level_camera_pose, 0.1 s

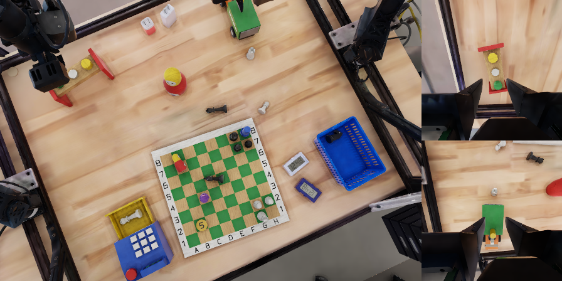R 86 574 380, 8 98 -21, -94 0 -35, 36. L -336 566 242, 0 100 -1, 40 -1 -91, 43. Camera 704, 0 99 11, 100 0 0
R522643345508598479406500465036 L416641311500600499540499409043

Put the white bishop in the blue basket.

R523643342509597478407500464036 L416641311500600499540499409044
